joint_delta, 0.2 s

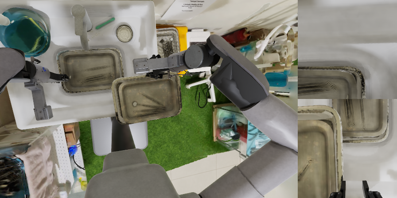R joints 108 44 -121 -93 50 29 57, 410 -121 121, -9 34 -94, 100 4 -8, 28. L joints -97 47 128 -85 15 -52 -46, 378 240 9, -18 -13 -98, -6 99 -12, 29. Camera 397 20 738, -17 -21 -96, -4 -97 22

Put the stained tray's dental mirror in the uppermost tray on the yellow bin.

R570586491378468558511502 L500500500500500500500501
